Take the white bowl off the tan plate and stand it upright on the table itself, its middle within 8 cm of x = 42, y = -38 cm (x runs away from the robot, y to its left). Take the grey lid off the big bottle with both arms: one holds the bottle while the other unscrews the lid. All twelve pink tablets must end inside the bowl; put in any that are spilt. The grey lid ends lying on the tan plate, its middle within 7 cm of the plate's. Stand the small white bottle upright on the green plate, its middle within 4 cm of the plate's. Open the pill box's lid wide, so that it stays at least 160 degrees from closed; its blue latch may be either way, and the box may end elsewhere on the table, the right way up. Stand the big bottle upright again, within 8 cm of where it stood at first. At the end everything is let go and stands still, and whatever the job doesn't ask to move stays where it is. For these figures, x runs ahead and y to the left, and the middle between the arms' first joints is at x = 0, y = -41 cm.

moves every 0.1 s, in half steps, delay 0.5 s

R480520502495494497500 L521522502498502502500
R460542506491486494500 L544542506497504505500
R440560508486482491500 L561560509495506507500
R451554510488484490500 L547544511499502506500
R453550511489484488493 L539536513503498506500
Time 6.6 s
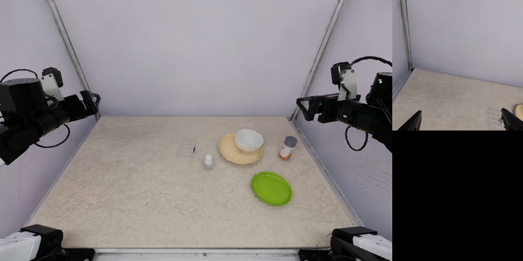C539 R583570375476523594403499476092 L411575384508523597596471499091

R455548511491486487493 L541530514507498505500
R443556511489482486495 L554538514507500505500
R451546510492484489500 L543530514507500503500
R453542511494486489500 L541530514507498503500
R454540513496486489500 L544526516507498503500
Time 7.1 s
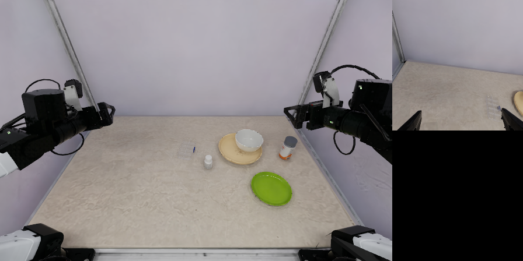C539 R575578376468531590406500467091 L420586384513530594597475495091

R440548514494480489500 L558536515507500505500
R452540513496484491500 L547532513505500503500
R452542513496484491493 L543532512505498503500
R447538512496482491493 L543528514506498501500
R435544513496478491495 L556538516507500503500
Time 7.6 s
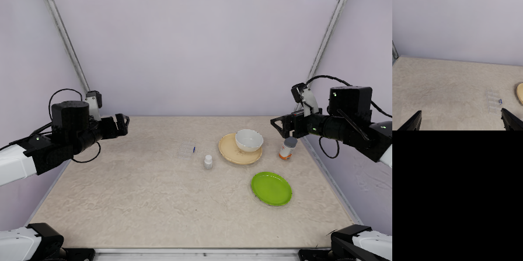C539 R566589377462542582410502457085 L430596385514533593598480492091

R447538512496482491500 L547534511
R447536512497482493500 L545536512504500501500
R443534511497480493500 L547530513506500501500
R433542513495478493500 L560538515506500501500
R441530511497480494500 L549532513
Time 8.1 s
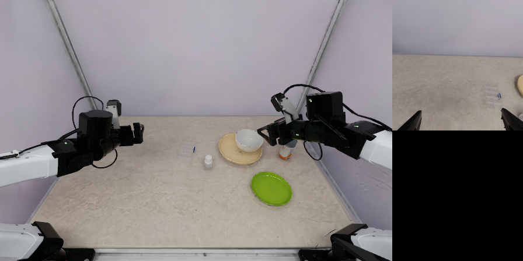C539 R556600378456551574415504447079 L441606386516535592598486488091

R440522514499480496493 L549528513506500499500
R434514517500478498493 L550520517508500498500
R422520519500474498500 L563528518506500499500
R432512519500478498500 L556518516506500499500
R434514517500478498500 L559510519507500497500
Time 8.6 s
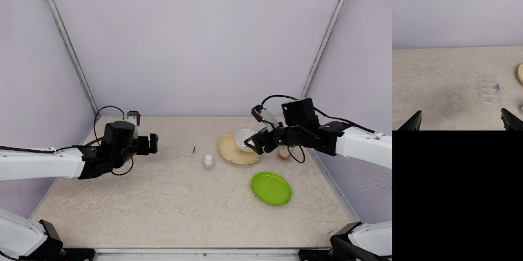C539 R546615379453563562422504437079 L453620387518541590598492484091

R432514517498476498500 L561502523509500494500
R422522517496474499500 L572514527509500494500
R433520513498478498500 L561512521507500495500
R437524510496478499493 L559516519507500497500
R437522512496476499493 L559514523507500497500
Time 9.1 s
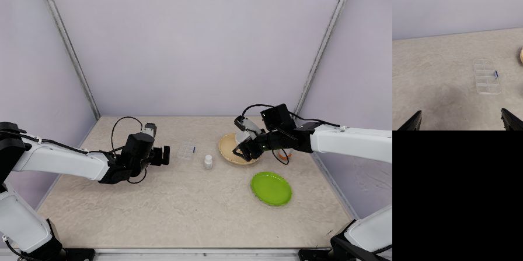C539 R538625379452570553429503430072 L461631387518545588598498481091

R432524517496476499500 L566516526507500497500
R439526512494476499500 L559518523506502497500
R450528506496482499500 L545514522506500497500
R460520506500488502500 L533506524507498495500
R465514507503492504500 L532500526509498492500
